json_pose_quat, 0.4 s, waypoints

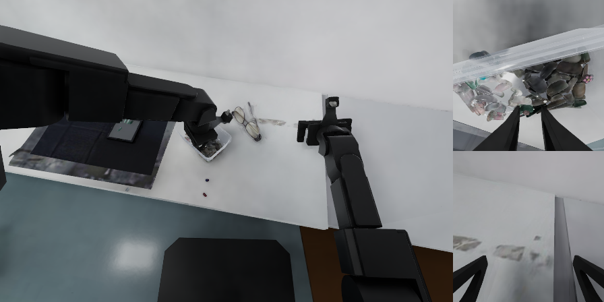R 601 -266 60, 82 -8 -56, -1 -99 14, 99. L 533 111 23, -11 14 -98, -85 -53 2, 25. Base. Camera 217 25 580, 47 -1 -88, 2 -100 2
{"right": {"position": [0.601, -0.266, 0.060], "rotation": [0.062, 0.883, 0.029, 0.464], "gripper": 0.099}, "left": {"position": [0.533, 0.111, 0.023], "rotation": [0.035, -0.871, 0.483, 0.080], "gripper": 0.025}, "base": [0.000, 0.000, 0.000]}

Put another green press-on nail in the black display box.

{"right": {"rotation": [0.062, 0.883, 0.028, 0.464]}, "left": {"position": [0.539, 0.113, 0.022], "rotation": [0.035, -0.872, 0.482, 0.078], "gripper": 0.026}}
